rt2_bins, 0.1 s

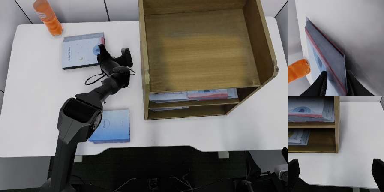R 101 -300 259, 86 7 -50, 6 -100 -2, 99. L 534 211 33, 65 45 -61, -61 -17 -78, 23. Camera 46 31 957, 32 1 -95, -3 -100 -2

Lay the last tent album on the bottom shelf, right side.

0 128 128 128 128 128 128 0 128 128 133 132 120 132 222
